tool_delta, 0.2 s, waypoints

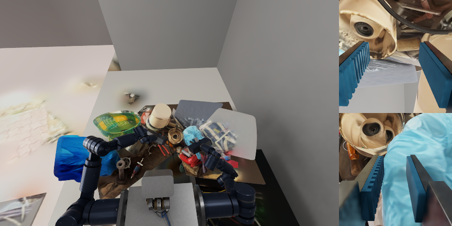R 183 1022 504, -33 70 63, 89 0 46, 19. L -66 1043 565, 33 79 53, -85 1 52, 41. Camera 1249, 0 79 62, 100 0 0

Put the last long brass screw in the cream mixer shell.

done
